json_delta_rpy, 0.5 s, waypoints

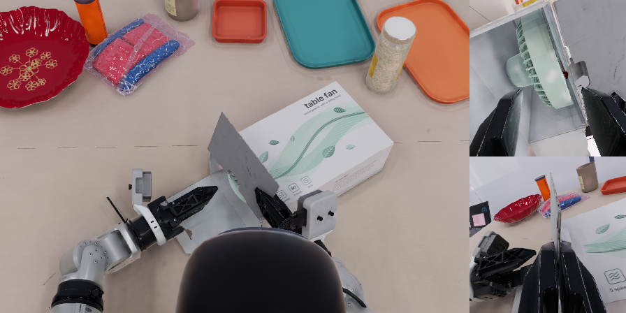R 303 -13 128, 81 58 -1, 54 -77 -35, 2. L 332 68 66, 59 -81 2, -30 -19 93, 48. Camera -60 14 815, 52 2 -85, 5 -100 1

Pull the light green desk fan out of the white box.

{"right": {"rotation": {"roll": 0.0, "pitch": 0.1, "yaw": -0.1}, "grip": 0.00}, "left": {"position": {"x": -4.6, "y": -11.4, "z": -3.9}, "rotation": {"roll": -6.1, "pitch": 4.2, "yaw": -1.4}}}
